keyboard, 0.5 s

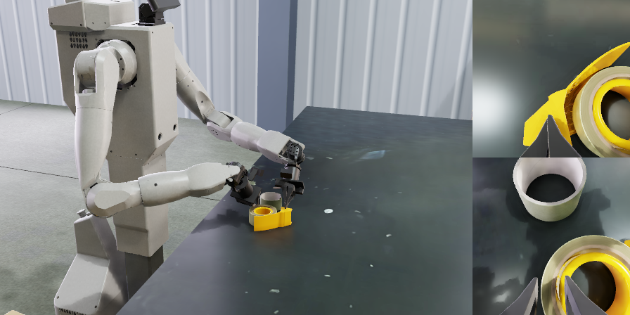R 64 821 1753, 35 77 53, 81 4 -58, 23. L 180 813 1722, -21 70 -68, -95 0 30, 0. Camera 885, 0 34 94, 100 0 0

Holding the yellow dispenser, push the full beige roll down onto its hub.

R> a3 r9 x23
